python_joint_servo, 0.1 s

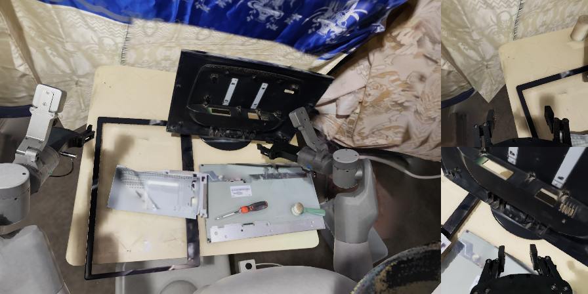R joints -4 22 7 -115 -13 59 55, 444 -219 187, 58 38 -72, 54 -84 -1, 36. L joints 3 15 -21 -116 13 55 -50, 466 323 236, 79 -20 -58, -25 -97 -2, 70. Camera 140 197 871, 37 -33 -87, -13 -94 31
right.servo_j([-0.065, 0.389, 0.125, -2.003, -0.232, 1.025, 0.963])
right.gripper.move(0.036)
left.servo_j([0.051, 0.270, -0.364, -2.031, 0.231, 0.968, -0.879])
left.gripper.move(0.070)

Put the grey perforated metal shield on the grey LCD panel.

right.servo_j([0.000, 0.402, 0.017, -1.971, -0.300, 1.042, 1.041])
